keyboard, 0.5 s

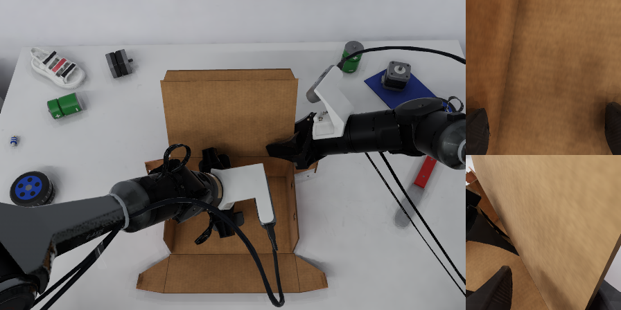R 67 594 358, -79 56 24, 48 33 81, 37. L -19 676 305, 28 88 38, 21 33 -92, 70. Camera 706, -2 87 49, 100 2 0

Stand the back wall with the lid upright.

R> a2 r1 s1 q1 x1 L> x1
